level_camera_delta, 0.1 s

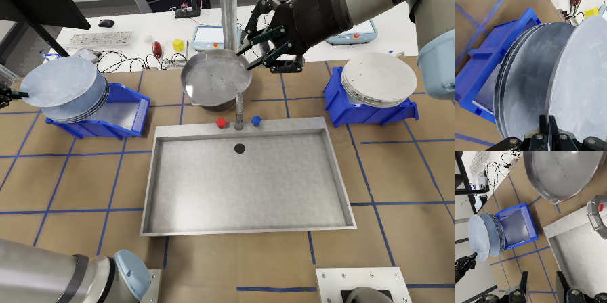R 26 254 319, -71 67 23, 59 74 -33, 31. L -697 429 411, 54 72 44, 56 -70 45, 5. Camera 687, -5 91 41, 100 6 0

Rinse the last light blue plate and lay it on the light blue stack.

R500500500 L499502500500500500495
